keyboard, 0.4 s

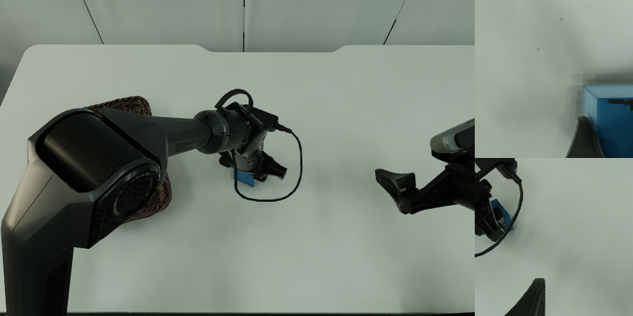R 259 433 233, -33 66 68, 90 1 43, 99. L 24 638 333, 9 97 20, 90 1 -43, 50. Camera 672, 0 87 49, 100 0 0

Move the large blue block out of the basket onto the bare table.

L> x42
